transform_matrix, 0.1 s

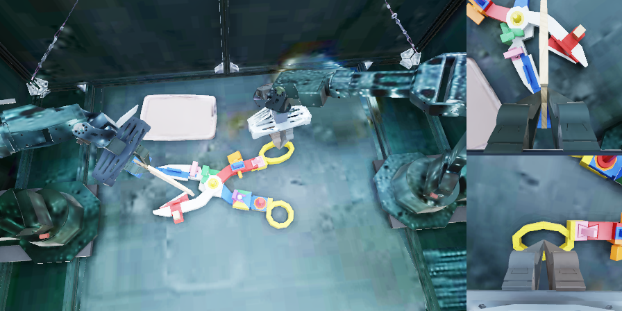R 144 -117 63, -22 -4 -97, -22 98 1, 0. L 80 212 148, -8 -29 -95, -82 56 -10, 6. Camera -168 27 795, 37 -3 -93, -9 -100 -1
right matrix: -0.950 -0.218 -0.223 0.144 -0.214 0.976 -0.042 -0.117 0.227 0.008 -0.974 0.063; gripper: 0.000
left matrix: -0.560 -0.824 -0.084 0.080 -0.778 0.558 -0.288 0.212 0.284 -0.096 -0.954 0.148; gripper: 0.006

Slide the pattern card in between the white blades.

right matrix: -0.950 -0.218 -0.223 0.144 -0.214 0.976 -0.041 -0.117 0.227 0.008 -0.974 0.063
left matrix: -0.253 -0.964 -0.087 0.095 -0.906 0.268 -0.327 0.226 0.338 -0.004 -0.941 0.119; gripper: 0.000
